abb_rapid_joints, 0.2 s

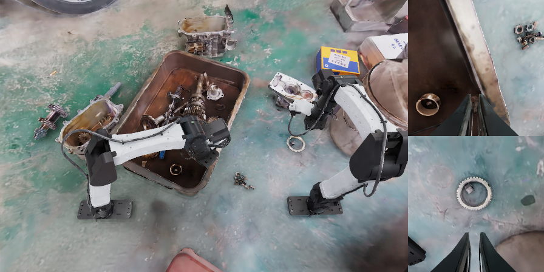R joints 3 91 77 -77 0 -60, 272 -388 151, -1 0 -100, 89 -46 -1, 13. L joints -68 113 99 -67 2 -26, 148 13 131, 3 -17 -99, -68 -73 10, 10. Camera -170 23 928, 47 0 -88, -2 -100 0
T_ROB_R: MoveAbsJ [2.6,90.5,77.3,-77.3,0.1,-60.0], vmax, fine, tool0;
T_ROB_R: g_MoveTo 12.5;
T_ROB_L: MoveAbsJ [-68.3,112.6,98.8,-66.6,2.0,-25.7], vmax, fine, tool0;
T_ROB_L: g_MoveTo 9.6;

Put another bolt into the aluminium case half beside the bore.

T_ROB_R: g_MoveTo 11.2;
T_ROB_L: MoveAbsJ [-59.5,98.4,87.2,-66.7,4.7,-16.3], vmax, fine, tool0;
T_ROB_L: g_MoveTo 0.0;
